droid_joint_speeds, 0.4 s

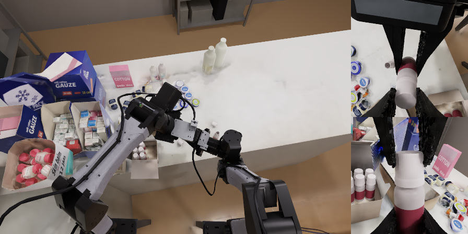R joints 7 93 29 53 -60 -26, 331 -43 158, 39 91 -12, 90 -35 26, 21. L joints -33 103 103 -69 13 71, 323 -21 213, 15 -37 -92, -94 23 -25, 21. Camera 52 -23 878, 44 1 -90, 3 -100 0

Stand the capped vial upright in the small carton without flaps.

[0.00, 0.01, -0.01, 0.05, -0.01, 0.02, 0.58, 0.00, 0.00, 0.01, -0.02, 0.00, 0.04, 0.88]
